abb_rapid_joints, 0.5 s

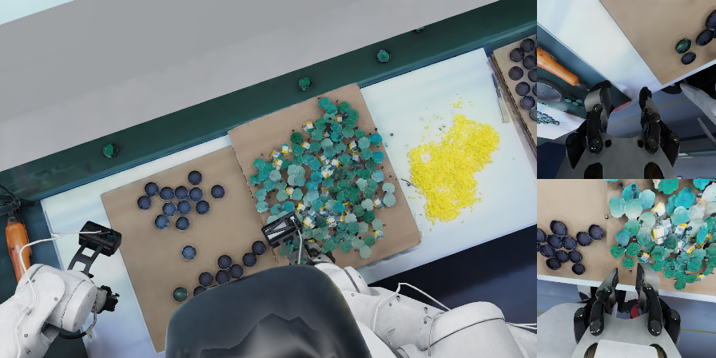R joints -103 -60 47 -133 -93 42 82, 193 -113 45, 33 6 -94, 16 -99 0, 30. L joints 26 -20 -1 -124 21 16 -69, 260 272 94, 0 0 -100, -64 -76 0, 46. Camera 183 -38 1296, 14 -5 -99, -33 -94 0
T_ROB_R: MoveAbsJ [-102.8,-59.8,47.0,-133.3,-93.0,42.1,81.8], vmax, fine, tool0;
T_ROB_R: g_MoveTo 29.8;
T_ROB_L: MoveAbsJ [25.7,-20.0,-1.4,-123.8,21.0,15.8,-69.2], vmax, fine, tool0;
T_ROB_L: g_MoveTo 46.3;

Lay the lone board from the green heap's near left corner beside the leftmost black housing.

T_ROB_R: MoveAbsJ [-103.4,-60.3,47.5,-133.3,-93.4,41.4,81.8], vmax, fine, tool0;
T_ROB_R: g_MoveTo 28.6;
T_ROB_L: MoveAbsJ [25.3,-20.0,-0.9,-123.9,20.6,15.8,-68.9], vmax, fine, tool0;
T_ROB_L: g_MoveTo 47.7;
